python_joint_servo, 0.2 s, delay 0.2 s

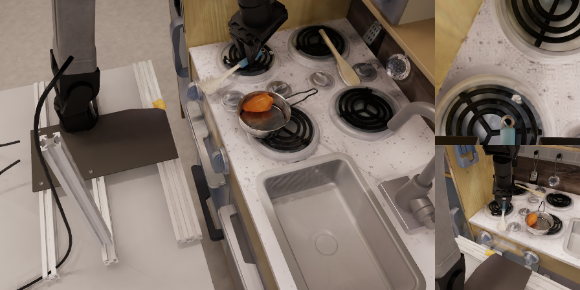R joints 9 105 67 -35 -6 -15, 347 59 101, 28 16 -95, 42 -91 -3, 11. Camera 101 -533 675, 17 56 -81, 96 -29 0
arm.servo_j([0.149, 1.829, 1.172, -0.605, -0.109, -0.261])
arm.gripper.move(0.011)

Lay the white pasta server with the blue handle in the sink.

arm.servo_j([-0.008, 1.673, 1.266, -0.778, -0.102, -0.216])
arm.gripper.move(0.000)
